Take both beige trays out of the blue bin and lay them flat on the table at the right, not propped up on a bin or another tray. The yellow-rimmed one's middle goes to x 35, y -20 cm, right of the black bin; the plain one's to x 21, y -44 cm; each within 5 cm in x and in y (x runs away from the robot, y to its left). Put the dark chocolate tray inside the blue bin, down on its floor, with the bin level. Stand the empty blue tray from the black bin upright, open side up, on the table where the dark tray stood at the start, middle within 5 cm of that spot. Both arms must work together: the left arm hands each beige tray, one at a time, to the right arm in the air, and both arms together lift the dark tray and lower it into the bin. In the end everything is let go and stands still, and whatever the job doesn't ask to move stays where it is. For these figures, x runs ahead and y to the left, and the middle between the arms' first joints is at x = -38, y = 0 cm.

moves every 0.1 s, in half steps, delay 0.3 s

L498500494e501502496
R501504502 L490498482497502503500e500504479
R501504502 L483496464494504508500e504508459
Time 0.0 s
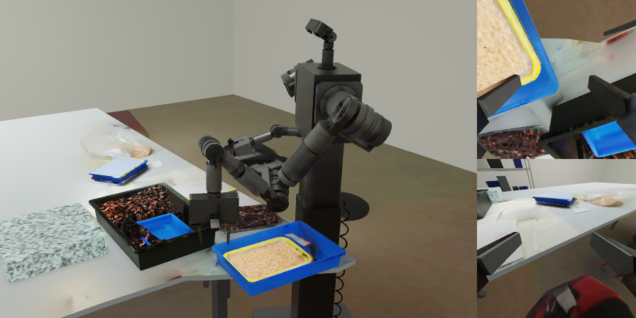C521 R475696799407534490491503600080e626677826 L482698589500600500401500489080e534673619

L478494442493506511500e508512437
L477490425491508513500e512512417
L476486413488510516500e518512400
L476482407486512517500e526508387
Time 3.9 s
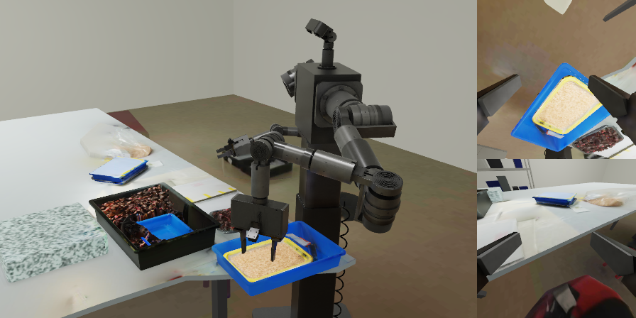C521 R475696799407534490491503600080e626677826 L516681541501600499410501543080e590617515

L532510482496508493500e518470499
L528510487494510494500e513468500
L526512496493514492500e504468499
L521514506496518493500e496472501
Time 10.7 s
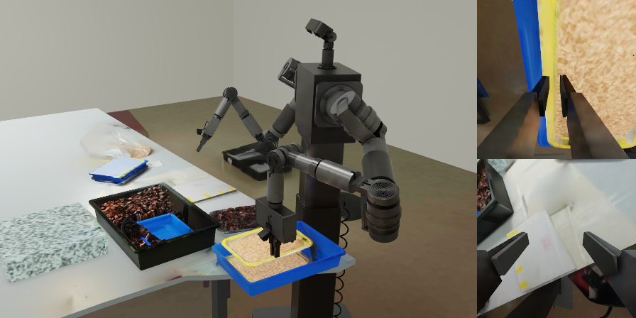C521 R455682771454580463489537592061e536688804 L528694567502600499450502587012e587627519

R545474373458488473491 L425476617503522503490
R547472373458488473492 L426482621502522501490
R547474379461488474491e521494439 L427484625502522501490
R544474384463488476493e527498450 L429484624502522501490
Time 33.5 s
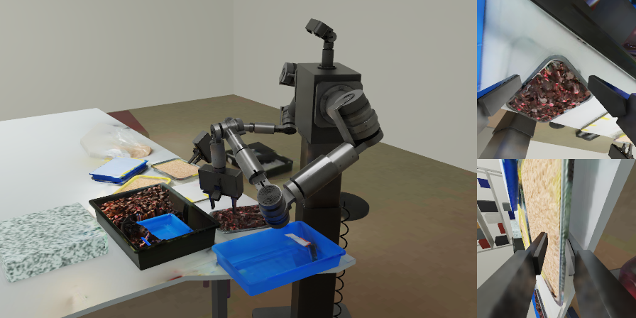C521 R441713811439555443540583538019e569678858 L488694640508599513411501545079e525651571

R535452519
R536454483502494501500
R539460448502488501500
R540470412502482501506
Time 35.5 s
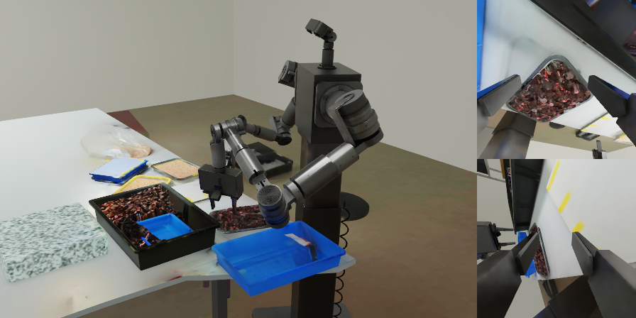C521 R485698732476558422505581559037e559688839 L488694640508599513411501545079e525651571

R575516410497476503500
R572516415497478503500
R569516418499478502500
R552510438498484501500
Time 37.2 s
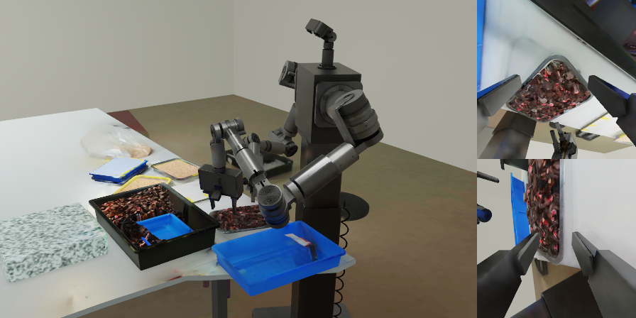C521 R518708696499556417482581555037e564695819 L488694640508599513411501545079e525651571

R509504476
R509504476
R507502481
R505500484
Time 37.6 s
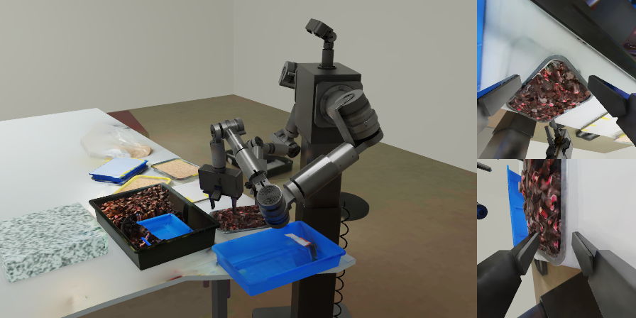C521 R521711692499556417482581555037e567696817 L488694640508599513411501545079e525651571

R503500491
hold
R500500500501500498464
R500500500501500498464
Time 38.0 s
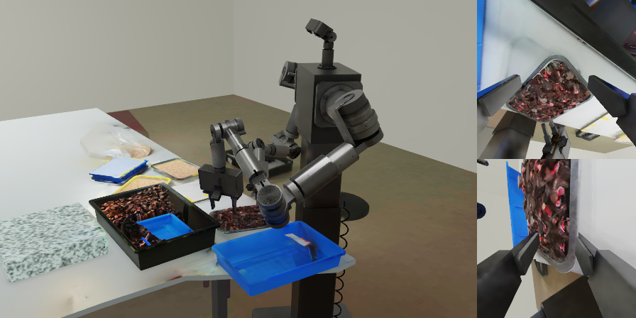C521 R522711688499556417481581555037e568696814 L488694640508599513411501545079e525651571

R499498498500500500483
R500500500500500500492
R500500500500500500492
R500500500500500500492
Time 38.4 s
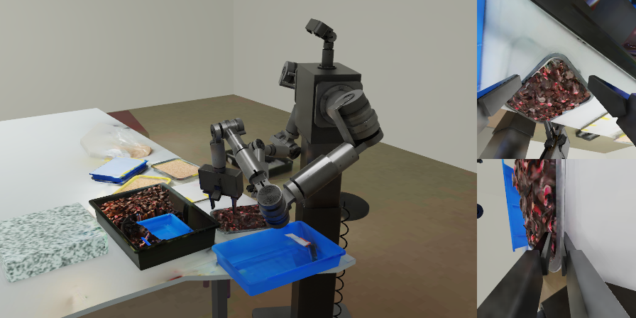C521 R523713688500557418483581556009e568696813 L488694640508599513411501545079e525651571

L504500501
L507500502
L512502507
L517502509502502499500
R506500506 L521502513
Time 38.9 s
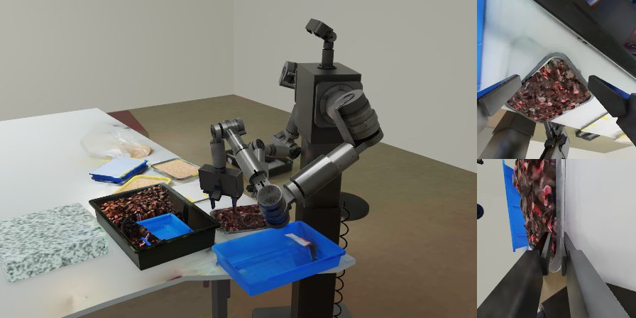C521 R523712688500557418483581556009e568696813 L489694641508599514411501545079e525651571

R514500512 L522502512
R524500518 L518502511
R532502522 L512502507
R527502519 L505502503
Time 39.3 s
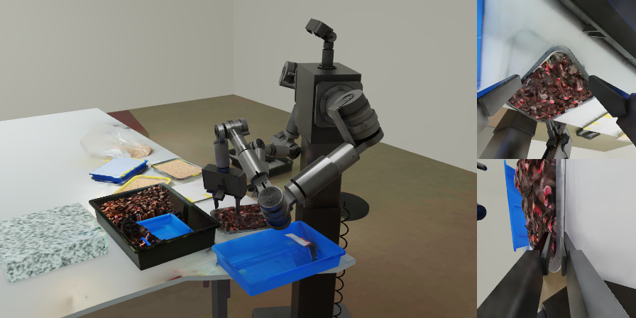C521 R523712688500556417483581555009e568696814 L492694642508599514411501546079e526653572

R522502516
R511502509
R503502503
hold
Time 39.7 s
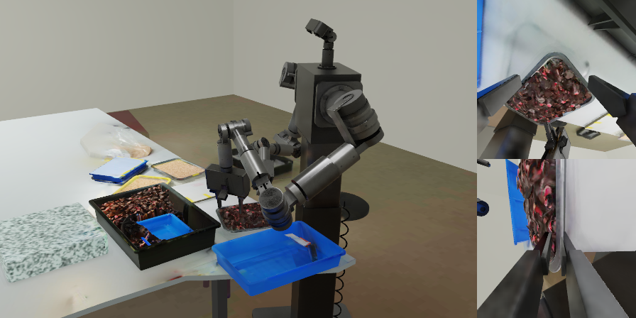C521 R529711691500556417483582555009e573696817 L494694643508599514411501546079e526653572

hold
L502508501500502500500
L502518501
L504542501500502500500
L506562500500504500500
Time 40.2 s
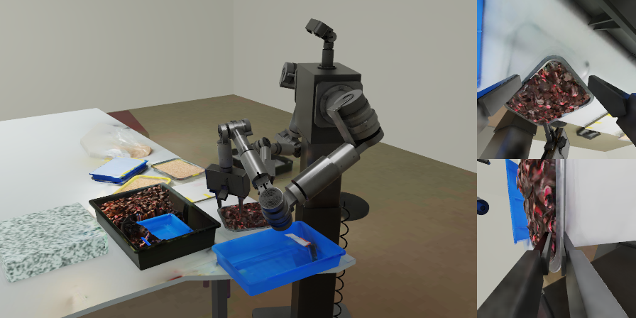C521 R530711692500556417483582555009e574696819 L494695643508599514411501546079e527654572

L510572499
L510572499499502498500
L511558501
L509546501498502499500
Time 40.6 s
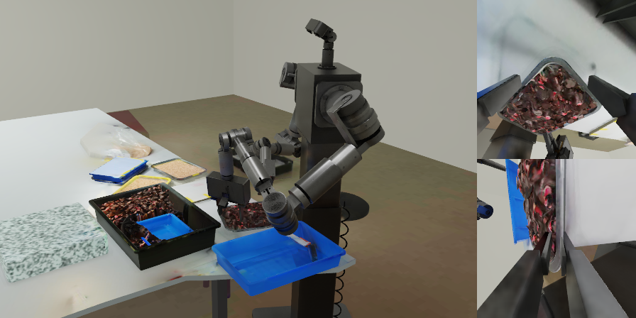C521 R530711692500556417483582555009e574696819 L495704644508599514412500548079e530657572

L505532503
L505520503
L506510513
L508504520
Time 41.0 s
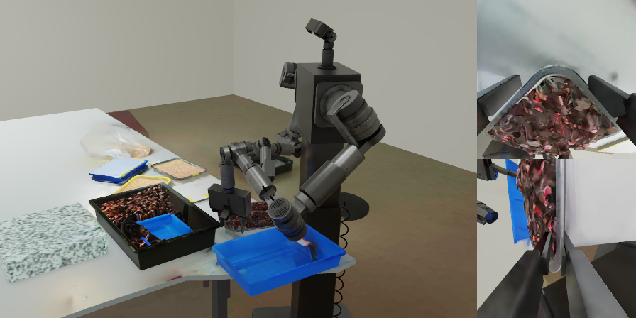C521 R530711692500556417483582555009e574696819 L496715645508599513413501549079e534662572

L505500515502500499495e495496504
L502500508502500499495e497494497
L500498500501500502491
L501500502500500500495
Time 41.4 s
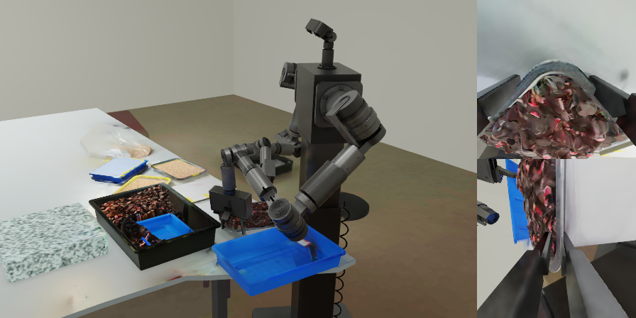C521 R530711692500556417483582555009e574696819 L497717647508599513413501549078e534663573

L500500500500500500491
L500500500500500500495
L500500500500502500491
L501500502500502500495
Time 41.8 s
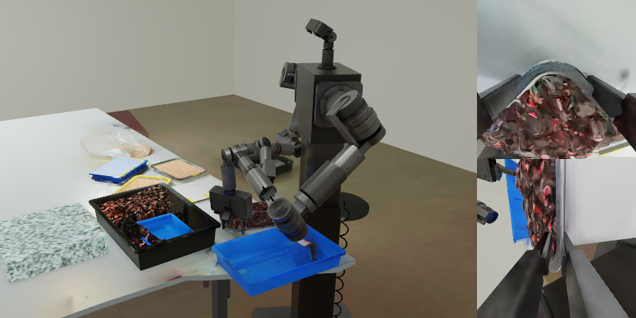C521 R530711692500556417483582555009e574696819 L497717647508599513413501549075e534662572

L501500502500500500491
L501500502500500500495
L501498502500500500491
L501498504500500500495
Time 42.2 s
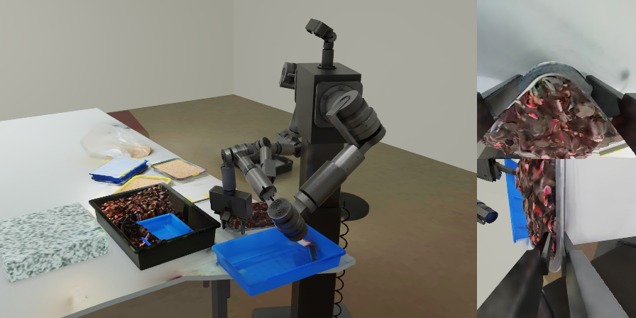C521 R530711692501556417483582555009e574696819 L497717647508599513413501549072e534662573

R500496500 L504496505502500499495
R500494500 L504492505506500498495
R500478500498502499493 L504478505509500495505
R500464500495502497493 L503466503512500492500
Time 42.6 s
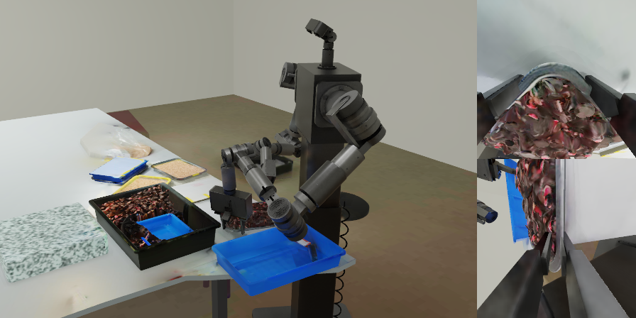C521 R531711693501556417483582555009e574696819 L497717647508599513413501549071e533662572

R499446498 L503446503515500493500
R501430498 L503430503513500494500
R501424489 L503428495511500495500
R501426483 L505428488511500496500
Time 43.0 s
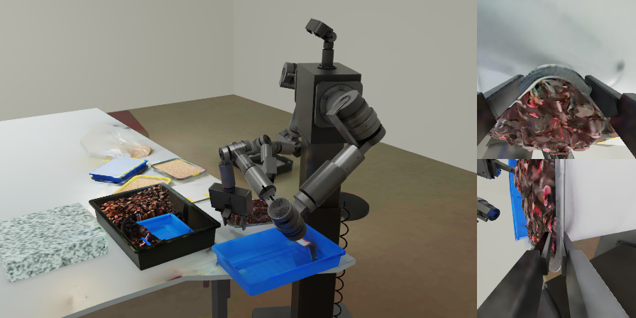C521 R532707694501556417482582555009e573696818 L498712647513597520413502549070e533661571

R505444455498498499493e480504429 L514448458510496497500
R510462430498494499493e484504413 L522468428506494498500
R517476407497494497493 L529486403502490499500e559484413
R520484394497492497493 L534494391500490500500e573482404
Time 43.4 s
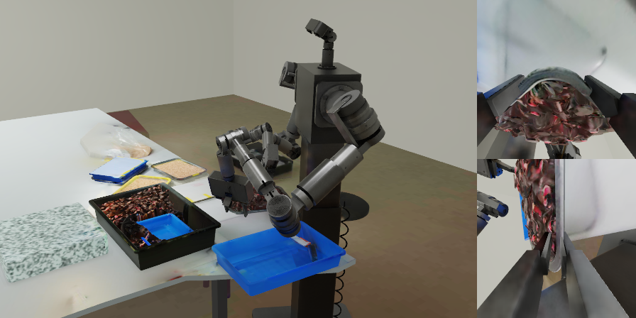C521 R533693691502556417482582555009e568696811 L500698645516595527413501549069e533657566

R520488389497492497492 L537498382500490500500
R518488394498492499493 L536498386500490500500
R515490393498492499493 L534502385499488498500
R511492392498492499493 L528502387499488498500
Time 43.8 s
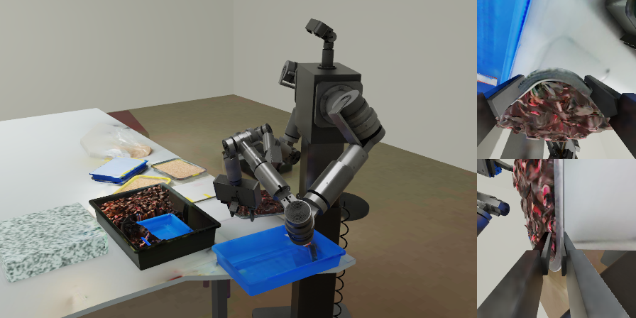C521 R536690673507555417479582553009e565696793 L506694625515594530410500544069e545654550

R506496396497492497493 L523506390499490498500
R501498395498492499493 L519510390499488498500
R497500396499492498493 L517510390500488500500
R496500399499492498493e447460435 L515510393500490500500e573456457
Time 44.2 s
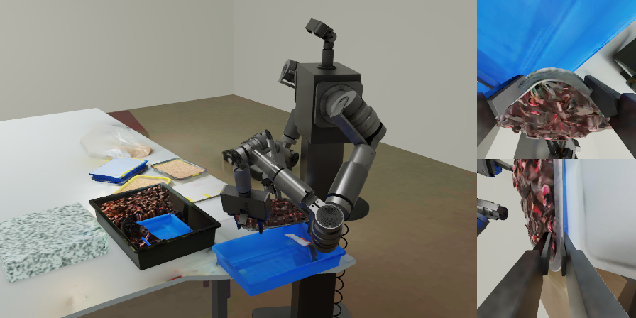C521 R539691651512555417475583551009e560692776 L512694602512594531407500538069e563650535

R496498399499494498493e443458438 L515510393499490498500e564454462
R494500406500494500493 L516508395497488497500
R497498428499496498493 L511506421499490498500
R499496448499498498493 L508504445499494498500
